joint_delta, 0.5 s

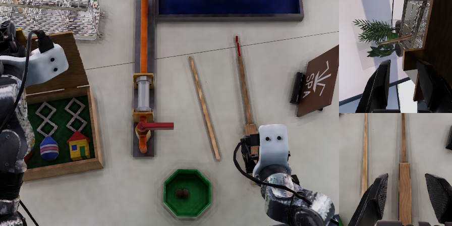R joints 0 -40 -6 -38 79 57 -48, 281 -199 65, 79 -5 -61, -7 -100 0, 47. L joints -72 52 -36 18 32 26 -51, 475 207 251, 91 1 -42, -42 -1 -91, 33. Camera 72 8 930, 32 -5 -95, -16 -99 0

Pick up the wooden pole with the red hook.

R494520553562386454586501 L532544510389499539455499
